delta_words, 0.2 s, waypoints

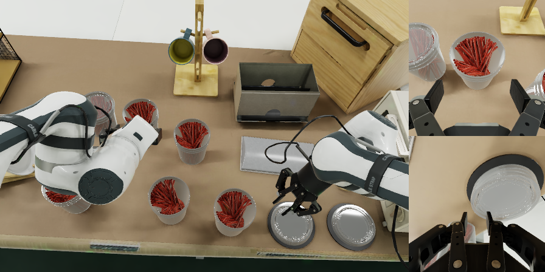R 239 802 276, -42 87 -24, 52 1 -85, 35. L -163 705 460, -2 64 77, 100 0 2, 88. Camera 857, 3 85 53, 100 -4 0

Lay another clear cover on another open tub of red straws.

R right 6 up 2 away 11 tipright 1 close 1 L down 2 tipnear 1
